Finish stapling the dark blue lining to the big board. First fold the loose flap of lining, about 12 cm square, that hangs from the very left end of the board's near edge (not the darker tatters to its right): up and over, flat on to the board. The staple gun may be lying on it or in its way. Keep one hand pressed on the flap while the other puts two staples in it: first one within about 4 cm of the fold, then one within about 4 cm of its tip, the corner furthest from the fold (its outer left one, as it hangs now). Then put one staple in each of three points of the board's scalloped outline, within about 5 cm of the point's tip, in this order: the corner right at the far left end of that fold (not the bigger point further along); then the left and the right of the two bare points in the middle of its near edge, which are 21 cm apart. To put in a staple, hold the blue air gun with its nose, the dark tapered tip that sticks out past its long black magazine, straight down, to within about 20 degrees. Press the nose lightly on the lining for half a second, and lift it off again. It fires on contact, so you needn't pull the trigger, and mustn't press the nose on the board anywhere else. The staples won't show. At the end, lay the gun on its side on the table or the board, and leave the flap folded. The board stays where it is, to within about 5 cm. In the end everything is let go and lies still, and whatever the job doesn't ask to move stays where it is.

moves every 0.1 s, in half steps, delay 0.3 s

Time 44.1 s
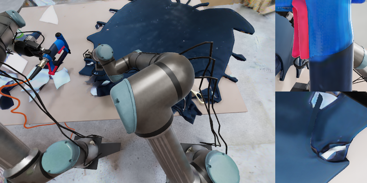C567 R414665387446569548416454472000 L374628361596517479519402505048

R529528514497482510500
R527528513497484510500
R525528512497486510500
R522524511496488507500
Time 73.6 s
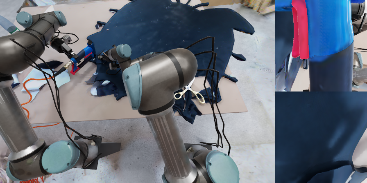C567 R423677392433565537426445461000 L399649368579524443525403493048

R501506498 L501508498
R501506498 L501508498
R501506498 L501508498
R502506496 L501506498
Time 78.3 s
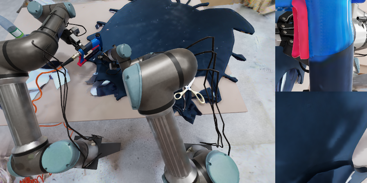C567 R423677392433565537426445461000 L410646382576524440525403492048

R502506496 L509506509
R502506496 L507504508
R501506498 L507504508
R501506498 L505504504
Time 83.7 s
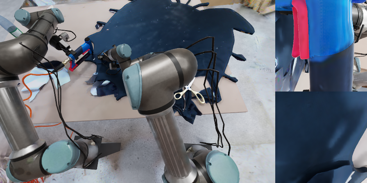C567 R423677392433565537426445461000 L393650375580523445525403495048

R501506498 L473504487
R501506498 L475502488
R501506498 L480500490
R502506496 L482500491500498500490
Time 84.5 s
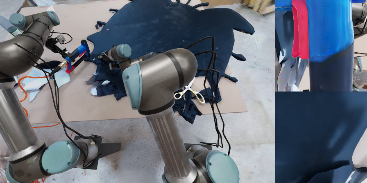C567 R423677392433565537426445461000 L387652373581524447525403495048

R501506498 L486502493
R501506498 L487502494
R502506496 L487502494
R502506496 L491500496
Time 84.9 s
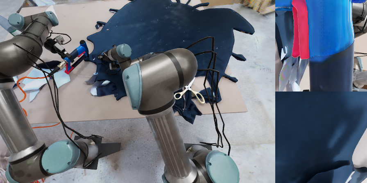C567 R423677392433565537426445461000 L386652372582524448525403495048

R502506496 L493502496
R502506496 L495504497
R502506496 L496506498
R501506498 L496506498
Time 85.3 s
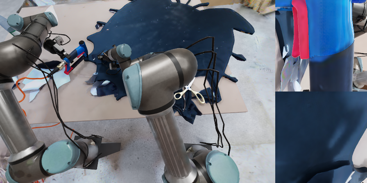C567 R423677392433565537426445461000 L385652372582524448525403495048

R501506498 L499506497
R502506496 L499506497
R502506496 L499506497
R502506496 L498506499
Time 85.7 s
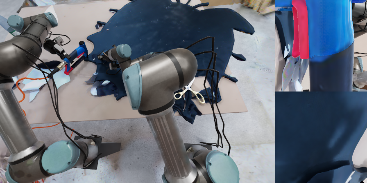C567 R423677392433565537426445461000 L384653372582524448525403495048

R502506496 L498506499
R501506498 L498506499
R501506498 L498504499
R501506498
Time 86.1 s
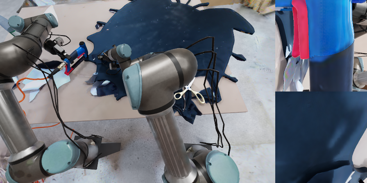C567 R423677392433565537426445461000 L384654371582524448525403495048

R502506496
R502506496
R502506496
R502506496
R502506496
R501506498
R501506498
R501506498
R502506496
R502506496
R502506496
R502506496
R501506498
R501506498 L500480500
R501506498 L500460500
R502506496 L500462500
R502506496 L500462500
R502506496 L500472500
R502506496 L500482500
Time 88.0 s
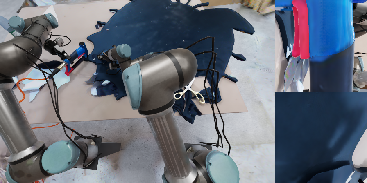C567 R423677392433565537426445461000 L384654371582524448525403495048

R502506496 L500486500
R502506496 L500488500
R501506498 L499490502
R501506498 L499494502
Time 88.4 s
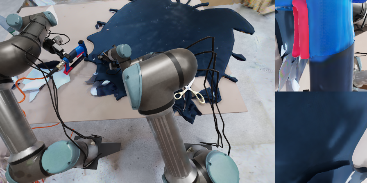C567 R423677392433565537426445461000 L384651371582524448525403496048

R501506498 L500496500
R502506496
R502506496
R519496512498504499500
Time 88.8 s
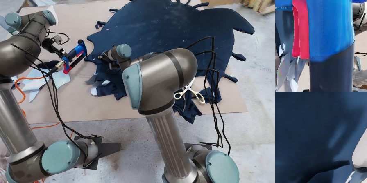C567 R423677392433565537426445461000 L384650371582524448525403495048

R573466551498512499500
R655422605498526499500
R756370659500540500500
R726378638502536501500
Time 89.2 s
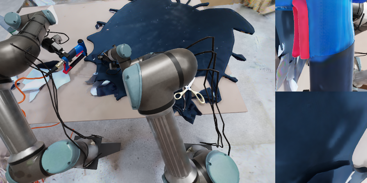C567 R424677393433565537426445462000 L384649371582524448525403495048

R675406602502526501500
R733382610500534500500
R681408580500526500500
R782364603500542500500
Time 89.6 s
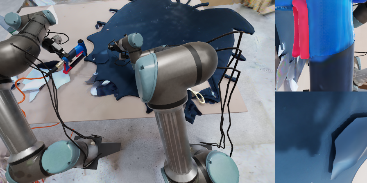C567 R446666408439565545421446472000 L384649371582524448525403495048

R728390576500534500500
R674416554500526500500
R746386556500536500500
R694412540500528500500
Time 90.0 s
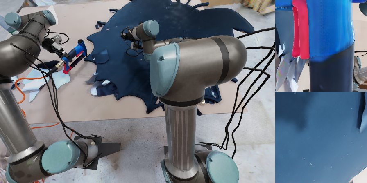C567 R472654420445565552418446482000 L384650371582524448525403495048

R787372541502542501500
R728398525502532501500
R785376513502542501500
R716404504500532500500
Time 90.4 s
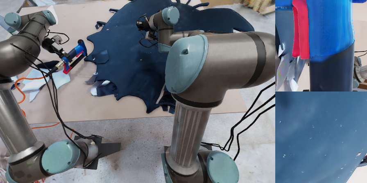C567 R498642427453565559416446493000 L384650371582524448525403495048

R748394490500536500500
R740398478500536500500
R689420479500528500500
R651434478500522500500
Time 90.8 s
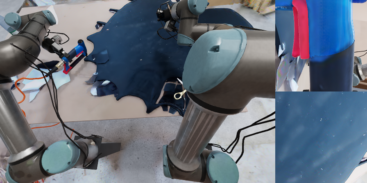C567 R529629430462565566416446506000 L384650371582524448525403495048

R593458483500514500500
R554474489500508500500
R529484492
R512490495
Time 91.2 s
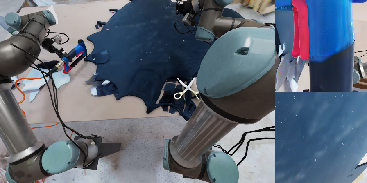C567 R553619428471565570418446517000 L384650371582524448525403495048

R504494495
R499496497
R499496497
hold
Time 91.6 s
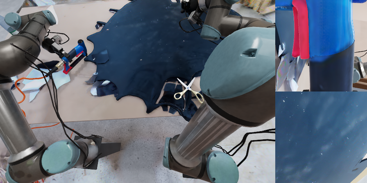C567 R558617427473566571418446519000 L384650371582524448525403495048

hold
L512500495500504500490
L548500479500516500490
L598498450502536501490
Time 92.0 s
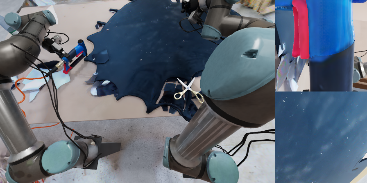C567 R558617427473565571418446519000 L384650371582524448525403495048

L651496414502558501490
L692494372502580501490
L711494330502598501490
L665496354502580501490
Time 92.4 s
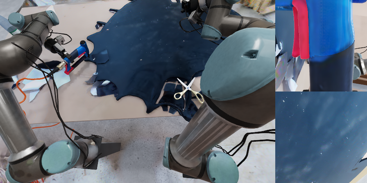C567 R558617426473565571418446519000 L389650369579524443525403494048

L654496328500588500490
L633498311500592500490
L615500294500598500490
L592502291499598497490
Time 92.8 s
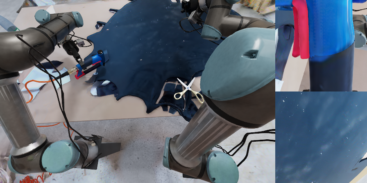C567 R558617426473565571418446519000 L412649353555525420522404485048

L563502313499588497490
L537502353499568497490
L519502402500544500490
L509500442500526500490
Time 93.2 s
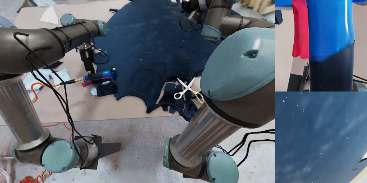C567 R558617427473565571418446519000 L427649330520524405514403478048

L503500470500514500490
L501500485500506500490
L499500493
L500500496
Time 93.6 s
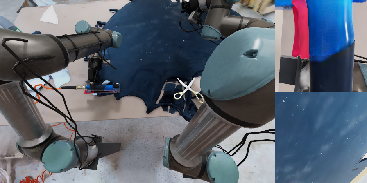C567 R558617427473565571418446519000 L431649316499524403509403476048

hold
hold
hold
hold
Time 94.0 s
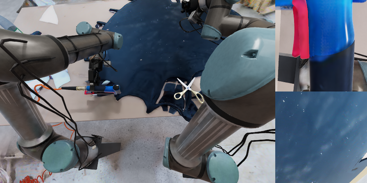C567 R558617427473565571418446519000 L431650314497524403508403476048

R500500500500500500540 L499504502
R500500500500500500540 L499508502
R500500500500500500540 L500512500
R500500500500500500540 L500514500
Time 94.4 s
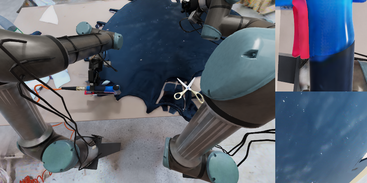C567 R558617427473565571418446519000 L431649314497524403508403476048

R500500500500500500540 L498514499
R500500500500500500540 L498514499
R500500500500500500540 L498512499
R500500500500500500540 L498512499
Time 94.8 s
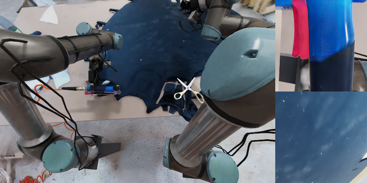C567 R558617427473565571418446519032 L431650314497524403508403475048

R500500500500500500540 L498512499
R500500500500500500530 L498512499
R500500500500500500515 L500512500
R500500500500500500508 L500510500
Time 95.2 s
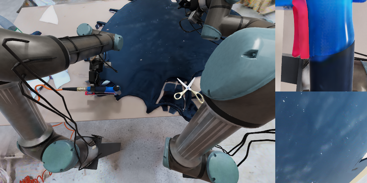C567 R558617427473565571418446519065 L431652314497524403508403475048

R500500500500500500505 L500510500
L498508499
L498508499
L500510500
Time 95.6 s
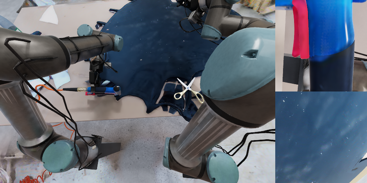C567 R558617427473565571418446519087 L431653314497524403508403475048

L500510500
L500510500
L500508500
L500506500
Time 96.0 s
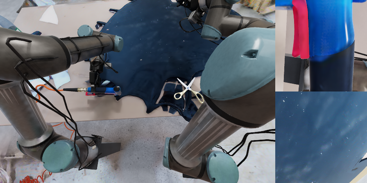C567 R558617427473565571418446519088 L431654314497524403508403475048

L500504500
hold
hold
hold
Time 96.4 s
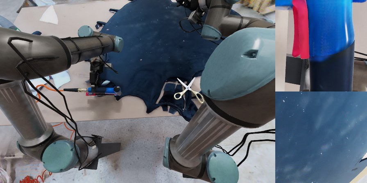C567 R558617427473565571418446519088 L431654314497524403508403476048

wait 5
L499482502
L499462502
L499462502
L499464502
L499476502
L500486500
L500492500
hold
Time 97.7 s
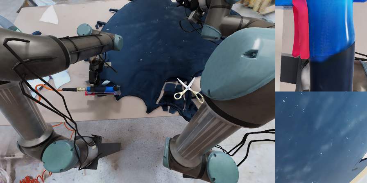C567 R558617427473565571418446519088 L431651314497524403508403476048

hold
hold
L500504500
L523506498500504500490
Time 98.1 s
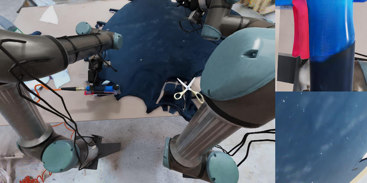C567 R558617427473565571418446519088 L431649314497524403508403476048

L580510488500508500490
L655512467500516500490
L725516437500524500490
L696514441500520500490
L716514414500524500490
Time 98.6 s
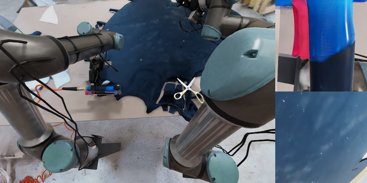C567 R558617427473565571418446519088 L434650314496524403508403475048

L705512400500522500490
L678510405498520499490
L628508425497514501490
L580506450497510501490
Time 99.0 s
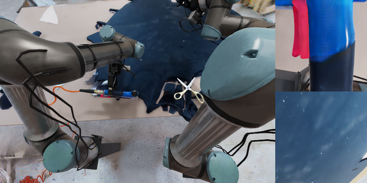C567 R558617427473565571418446519088 L458651307487525404506403474048

L541504471
L520504486
L510502494
L504502495
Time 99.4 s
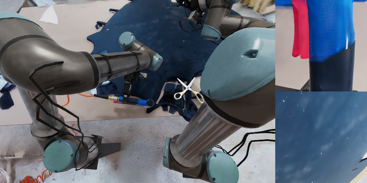C567 R558617427473565571418446519088 L476652298481524405504403475048

hold
hold
hold
hold
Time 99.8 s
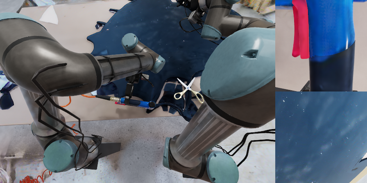C567 R558617427473565571418446519088 L477652296480524405504403475048

hold
L499502502
L499504502
L499506502
L499508502
L497508501
L498508499
L498508499
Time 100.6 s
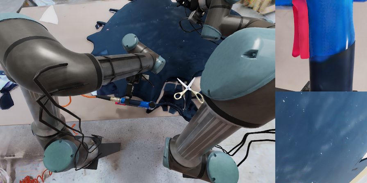C567 R558617427473565571418446519088 L478653296480524405504403475048

L498508499
L500508500
L500508500
L500508500
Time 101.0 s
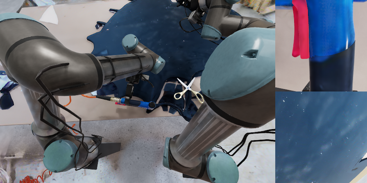C567 R558617427473565571418446519088 L478653296480524405504403475048

L500506500
L500506500
hold
hold
